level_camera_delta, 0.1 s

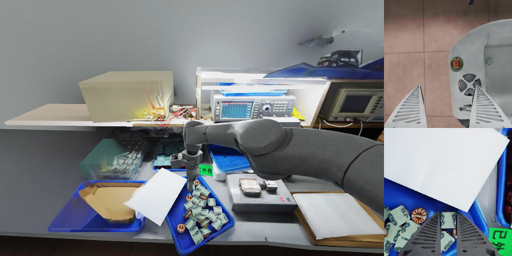R -10 653 544, -5 100 6, -3 -6 100, 35. L -247 905 42, -5 99 10, 100 6 -7, 119. Base. Camera 675, 0 49 87, 100 0 0

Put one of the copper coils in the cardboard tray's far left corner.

R500500498499500501494 L500500500500500500499 B500500500
